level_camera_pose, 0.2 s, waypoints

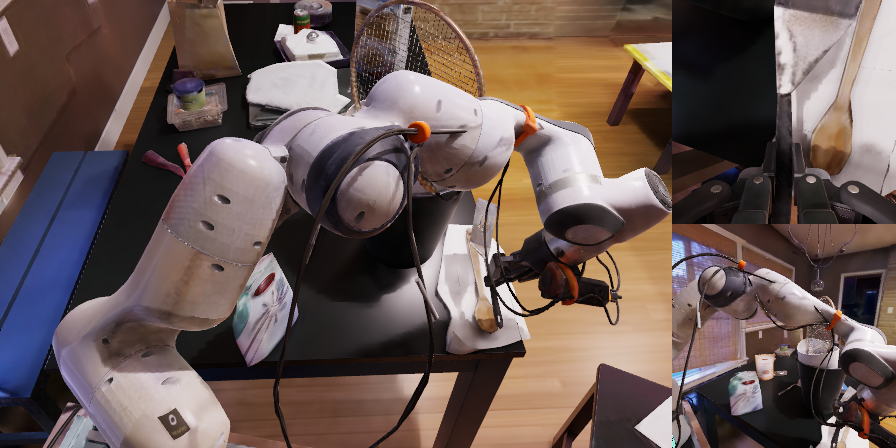R 304 770 610, -44 87 21, 89 41 19, 13. Camera 903, 0 71 70, 100 0 0
R576692403456587521589541519013

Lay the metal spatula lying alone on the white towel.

R584705412453587514588544517000
